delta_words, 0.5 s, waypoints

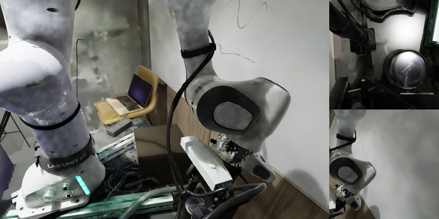R 81 439 257, -39 90 -17, -35 2 94, 89. Camera 499, 0 49 87, 100 0 0

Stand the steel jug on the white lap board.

R left 2 down 12 away 1 tipaway 1 ccw 1 tipleft 1 open 1
